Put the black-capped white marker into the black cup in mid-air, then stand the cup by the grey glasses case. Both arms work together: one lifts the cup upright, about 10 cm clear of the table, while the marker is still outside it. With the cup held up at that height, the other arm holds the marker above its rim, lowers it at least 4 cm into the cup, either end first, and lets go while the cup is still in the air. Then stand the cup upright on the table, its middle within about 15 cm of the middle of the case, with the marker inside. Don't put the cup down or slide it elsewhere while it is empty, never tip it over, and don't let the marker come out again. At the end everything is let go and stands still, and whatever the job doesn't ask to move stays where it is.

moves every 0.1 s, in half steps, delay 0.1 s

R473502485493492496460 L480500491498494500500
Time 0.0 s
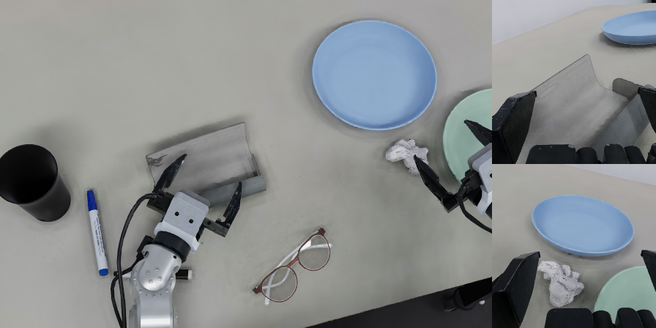C568 R566715344450523583582484554084e583702261 L486720336540515590589517457083e473711247

R445502471487486495460 L459498482497488497500
R447502473487486495471 L459494484499488498500
R443500472487484495489 L454488485499486496500
R438502469483482494500 L449492482497484493500
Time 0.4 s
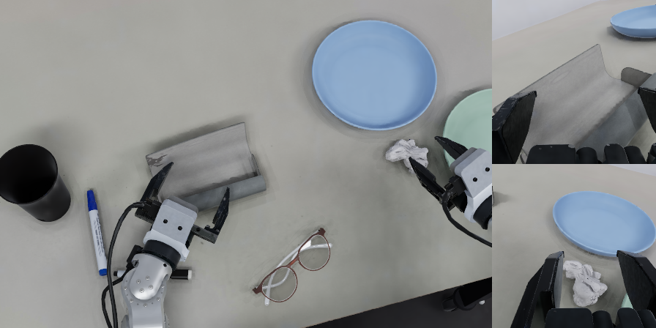C568 R559715340445530578578485561042e583702259 L481720333536517592591516462083e471712244

R425504460481478493500 L440492477497480493500
R422506457481478491500 L438490475497480493500
R421506459481478491500 L436490475499480496500
R421504459484478490500 L434490474499478496500
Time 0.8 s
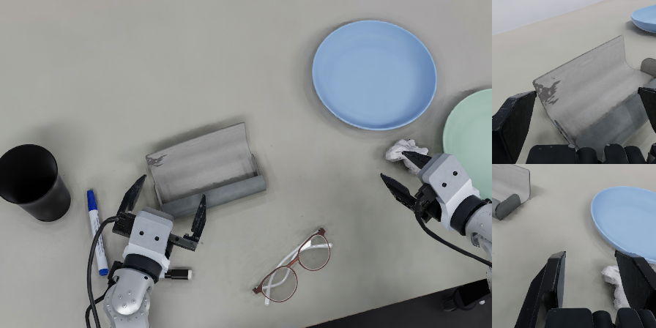C568 R547716334438540568569488571040e584701260 L472720329526518595595513471083e470713239

R421508459484478490500 L436490477497478493500
R422510457484476490500 L434490474497478493500
R422510457484476490500 L434492474497478493500
R422512457484476490500 L434494474497476493500
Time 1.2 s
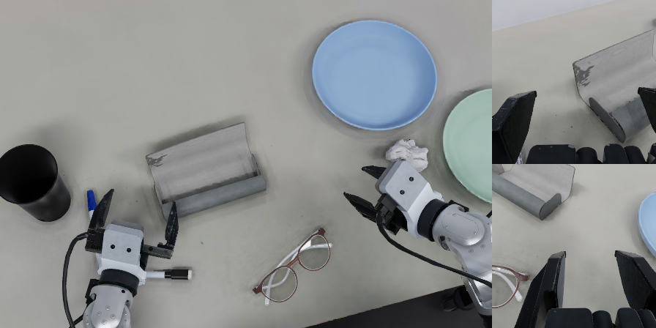C568 R534716327432549555558490581040e582700264 L461719324515520597598510483083e469713235

R422514457484476488500 L436492475499476494500
R422516455484476488500 L437494473499476494500
R422518455484476488500 L437494473499476496500
R422518455486476489500 L438494475497476495500
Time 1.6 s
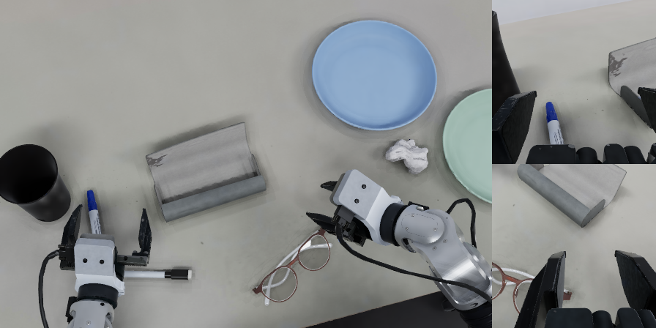C568 R521717320429557541545493589040e578699270 L451719320502520598600506496083e468713232

R424516457488476489500 L438494475497476495500
R424520457488474489500 L439496473497476495500
R425522460489474487500 L439498473499476496500
R425522460489474487500 L440496474499476494500
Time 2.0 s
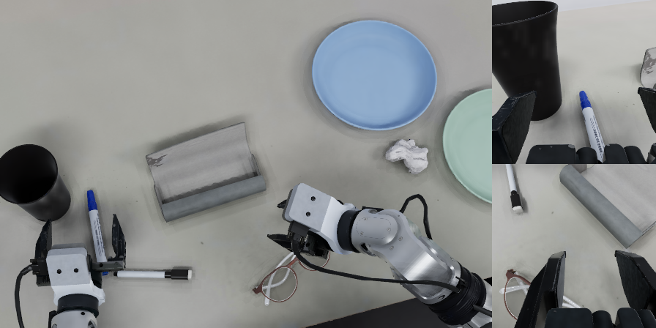C568 R507718313427563526531496595040e570698277 L441718316490522597599504510083e468713231

R427522462491476488500 L442496474499478494500
R430522465493476486500 L445498473499478496500
R436520468495478486500 L448498475499480496500
R454514479496484491500 L463498481499484498500
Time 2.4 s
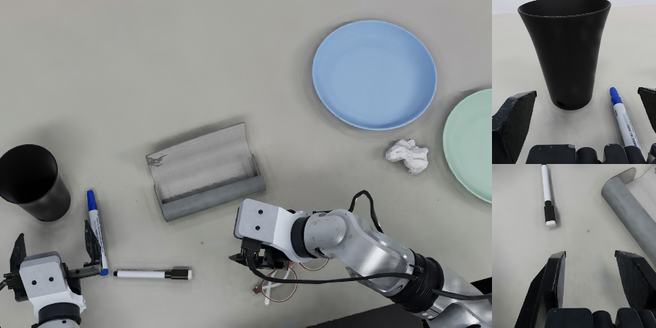C568 R494721307428568512515499599040e561697282 L432718312478523595597501522083e468713230

R463512483497486493500 L478498489499492498500
R466508486499488496500 L491498494
R464506487501488496500 L495498497
R468504488501490496500 L497498497
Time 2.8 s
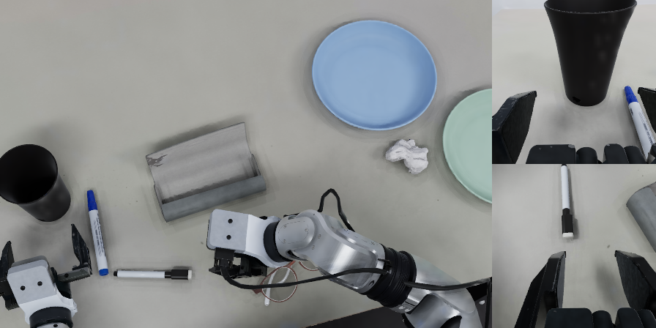C568 R487723304430571504507501600040e555695284 L429718310474524593596500527083e467713230

R473502492501492496500 L497498497
R479502493500492498500 L497498497
R481500495500492498500 L496498499
R481500495500494498500
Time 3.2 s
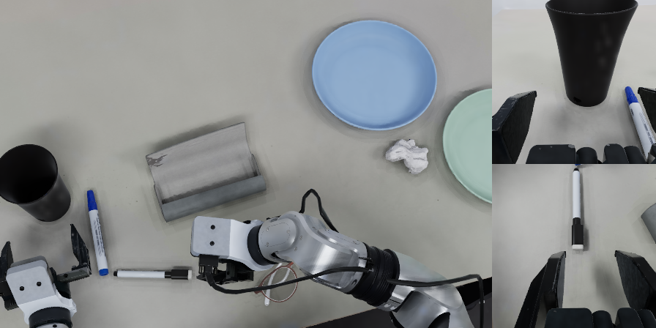C568 R484724302432573500502501600040e551694285 L429718310474524594596500527083e467713230

R479498495500494498500
R481498493
R488498499
R492496500
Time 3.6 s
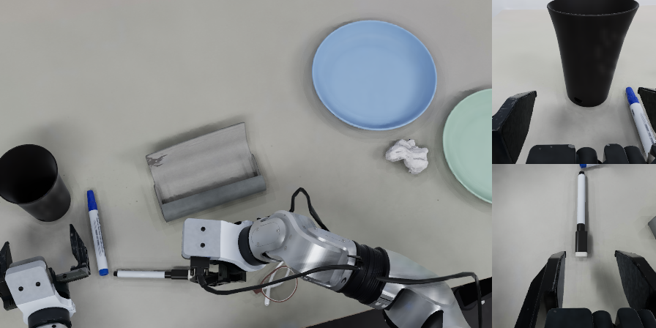C568 R481725301432574498499502600040e549693285 L428717310473524593596500527083e467713230

R494494501
R494494501
R494494501
R496494501
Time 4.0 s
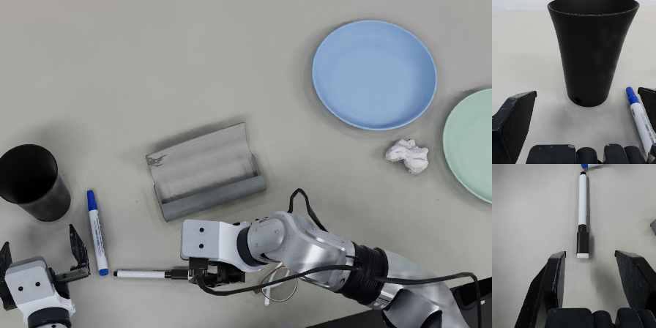C568 R481725301432574498499502600040e548693285 L428718310473524593596500527083e467713230

R498496501
hold
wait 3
R491518496500498498500 L499502522
R481534491 L496504544500504500500
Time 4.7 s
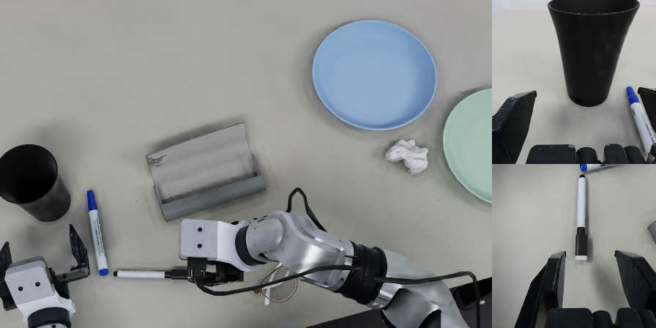C568 R480725301432574498499501600040e548693285 L428718310473524593596500527083e467713231

R478544491501498496500 L491510564500506502500
R481546491 L488518567498506501500
R488542497 L489522563
R492534498 L489524555
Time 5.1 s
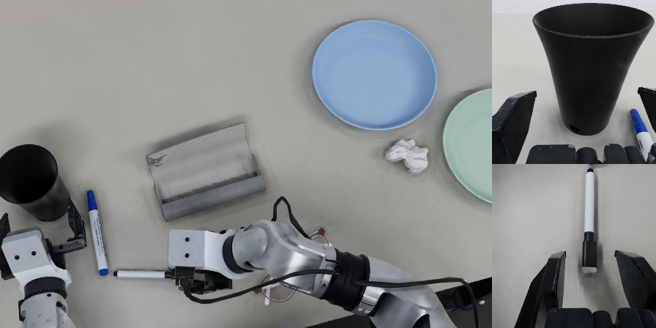C568 R477731299434575497497501600040e544694283 L426718321476522594597499525083e464710239

R494520499 L492518543
R497510497 L494514535
R499506496 L499510520
R501504496 L502504511
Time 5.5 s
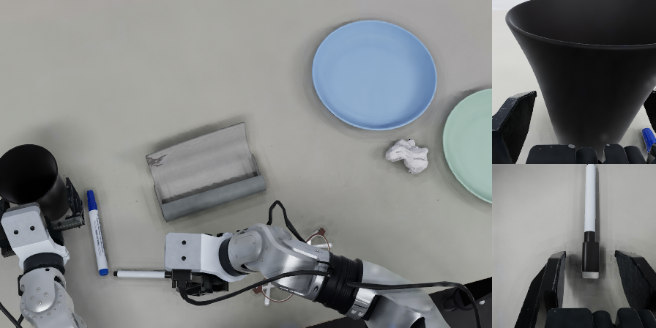C568 R476734300434575498498501600040e543695282 L424721328476524594597498525083e463707247

R501504496 L503500505
L505496505
L505494505
L505492505
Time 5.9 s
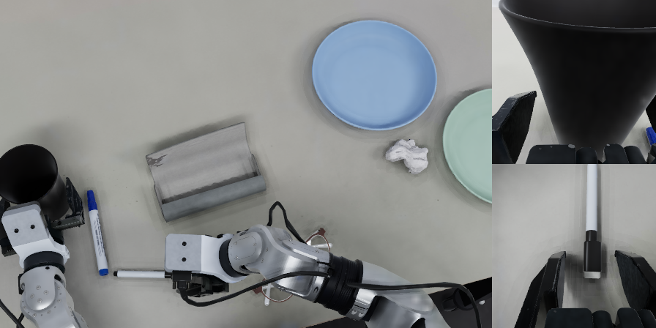C568 R476734299434575497498501600040e543695282 L424722329476525594597499525083e463707248

R500500500500500500460 L505492505501502504460
R500500500500500500460 L503494505501502502460
R500500500500500500475 L501496502500502502460
R500500500500500500487 L500498502500500500460
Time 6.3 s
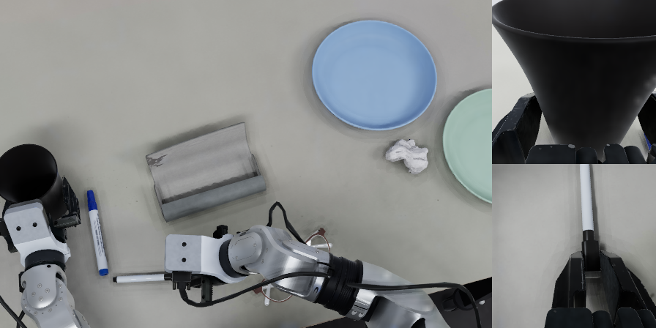C568 R476734299434575497497501600014e543695282 L425721329477524594597500524069e463707248

R500500500500500500488 L498500500500500500460
R500500500500500500488 L498500500500500500460
R502470500504498499490 L505474497500504500490
R504440501508494500490 L511448496500508500490
